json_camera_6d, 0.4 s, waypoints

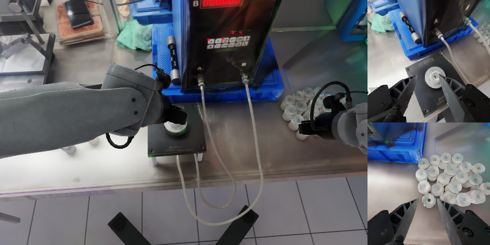R 348 10 738, -6 1 100, 99 -11 6, 38. L -43 -23 658, 19 2 98, 92 34 -18, 46. Camera 715, 0 -49 -87
{"right": {"position": [0.348, 0.010, 0.738], "rotation": [-0.106, -0.994, 0.000, 0.993, -0.106, 0.056], "gripper": 0.038}, "left": {"position": [-0.043, -0.023, 0.658], "rotation": [0.341, -0.939, -0.042, 0.921, 0.343, -0.184], "gripper": 0.046}}

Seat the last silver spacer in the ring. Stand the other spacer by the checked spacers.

{"right": {"position": [0.348, 0.010, 0.738], "rotation": [-0.106, -0.994, -0.001, 0.993, -0.106, 0.055], "gripper": 0.038}, "left": {"position": [-0.023, -0.017, 0.652], "rotation": [0.351, -0.935, -0.043, 0.915, 0.352, -0.197], "gripper": 0.047}}
